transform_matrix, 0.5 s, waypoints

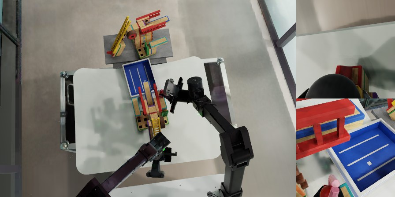R 482 -87 137, 38 78 -49, 90 -43 1, 12. L 207 -41 88, -6 -25 -97, 21 94 -26, 50. Camera 150 25 1200, 29 -4 -96, -13 -99 0
right matrix: 0.206 0.903 0.378 0.482 0.448 -0.430 0.784 -0.087 0.870 0.008 -0.493 0.137; gripper: 0.012
left matrix: -0.977 0.206 -0.060 0.207 0.215 0.944 -0.249 -0.041 0.006 -0.256 -0.967 0.088; gripper: 0.050

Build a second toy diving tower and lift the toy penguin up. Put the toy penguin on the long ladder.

right matrix: 0.211 0.903 0.374 0.482 0.449 -0.430 0.783 -0.087 0.868 0.002 -0.496 0.134; gripper: 0.000
left matrix: -0.977 0.206 -0.058 0.207 0.214 0.944 -0.252 -0.041 0.003 -0.258 -0.966 0.087; gripper: 0.033
